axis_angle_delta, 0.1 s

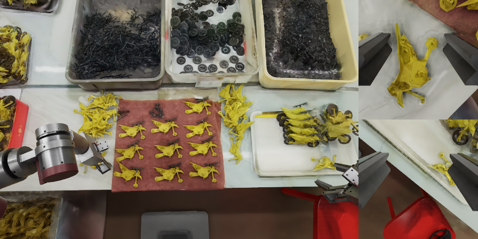R 317 -466 155, 30 0 -95, 63 -75 20, 60. L 401 238 13, -1 0 -100, -87 -49 1, 55. Camera 282 -30 820, 31 -1 -95, -2 -100 0

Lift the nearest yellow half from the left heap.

right position: 0.0 0.0 0.0; rotation: -0.67 -0.43 0.61 0.1; gripper: 6.0
left position: -0.1 0.1 -0.3; rotation: 0.01 -0.65 -0.76 0.6; gripper: 5.5
